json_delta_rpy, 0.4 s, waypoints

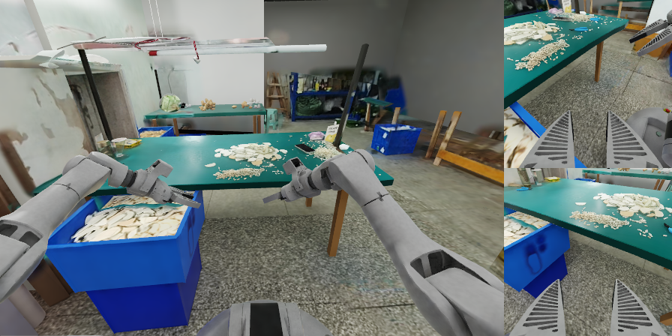R 455 -60 62, 64 42 -64, 55 -83 1, 91. L 436 268 62, 44 -61 -66, -81 -58 0, 61. Base. Camera -241 22 520, 90 1 -43, 0 -100 -3

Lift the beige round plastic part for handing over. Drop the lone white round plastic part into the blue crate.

{"right": {"rotation": {"roll": -0.1, "pitch": -0.2, "yaw": 0.0}, "grip": 0.77}, "left": {"grip": 0.52}, "base": {"forward": 8.5, "left": 0.0, "turn_left": 0.0}}
